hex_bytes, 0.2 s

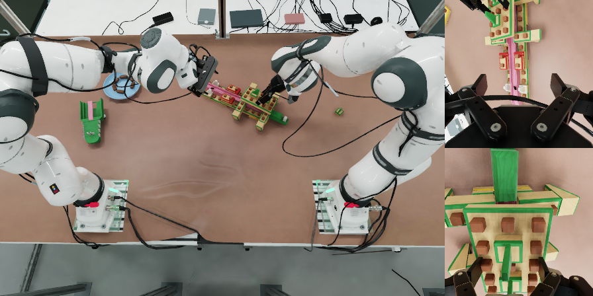R 160 978 710, -52 85 4, -44 -23 -86, 78. L -61 806 662, 44 87 24, -47 44 -76, 88. Camera 1087, -2 91 42, 100 2 0

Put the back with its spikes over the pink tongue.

8057FD80180080080094080080080080080080000F
